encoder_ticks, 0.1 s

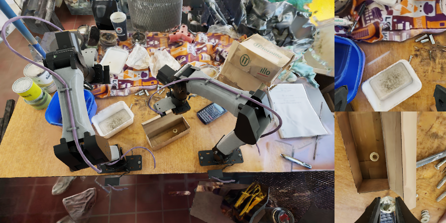R joints 44 86 73 -73 -4 -66, 185 -35 159, 0 9 -100, 94 34 3, 14. L joints 12 75 89 -78 6 10, 279 274 293, 45 -1 -89, 1 -100 2, 90. Camera -179 25 874, 45 -3 -89, -7 -100 0
2546,3030,2875,1217,2006,1301,14,2189,2907,3066,1158,2119,2166,90

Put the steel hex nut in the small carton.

2657,2970,2793,1291,1991,1391,10,2189,2907,3066,1158,2119,2166,90
